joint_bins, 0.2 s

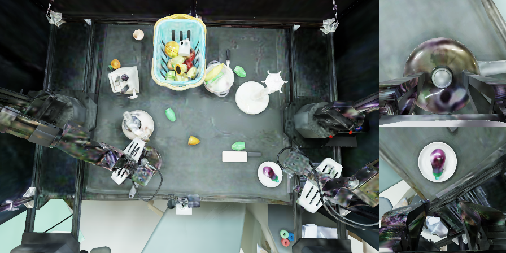R joints 53 -21 43 8 66 90, -211 -358 145, -10 -5 -99, 78 -62 -5, 38. L joints -30 -1 46 2 20 -3, -170 168 67, -20 -35 -91, -87 49 1, 50. Camera -101 7 717, 10 -1 -99, 3 -100 1

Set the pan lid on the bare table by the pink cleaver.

128 128 128 128 128 128 159 127 128 129 129 127 127 33
